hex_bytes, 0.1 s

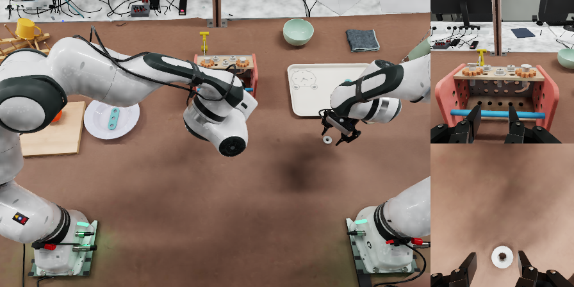R 417 1010 516, -16 98 -15, -71 -1 70, 58. L 23 848 628, -1 48 88, 100 0 1, 39. Camera 1049, -2 90 44, 100 2 0

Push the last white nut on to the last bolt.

7FE7FF82480080080059F80080080080080080090A
